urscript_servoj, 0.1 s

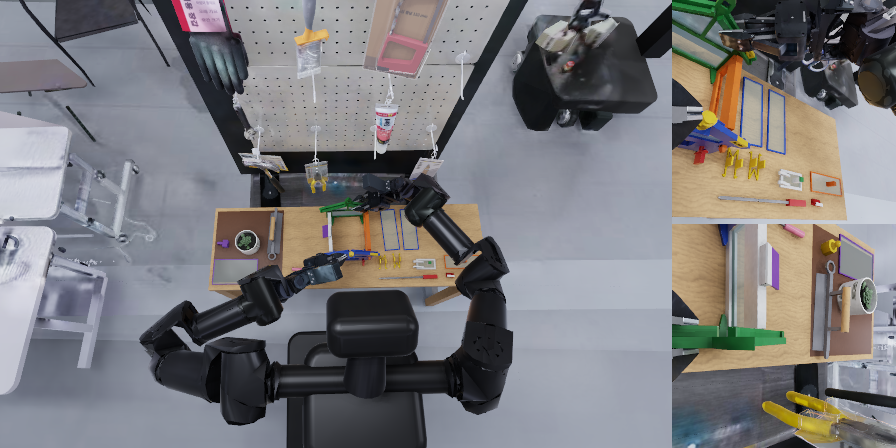R joints -49 -25 59 -66 -14 16 61, 520 -35 182, -1 71 -70, 100 2 0, 16. L joints -13 56 -50 -145 20 46 -4, 318 29 262, 47 -67 -57, -88 -33 -33, 0. Camera 63 48 1354, 32 -1 -95, -3 -100 0
servoj([-0.8632, -0.4338, 1.0240, -1.1467, -0.2381, 0.2733, 1.0696]) # right
rq_move(216) # right
servoj([-0.2305, 0.9725, -0.8729, -2.5379, 0.3530, 0.8076, -0.0642]) # left
rq_move(255) # left

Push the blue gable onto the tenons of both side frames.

servoj([-0.8630, -0.4335, 1.0287, -1.1453, -0.2357, 0.2777, 1.0728]) # right
rq_move(255) # right
servoj([-0.2069, 0.9069, -0.9618, -2.5567, 0.2482, 0.8862, 0.0538]) # left
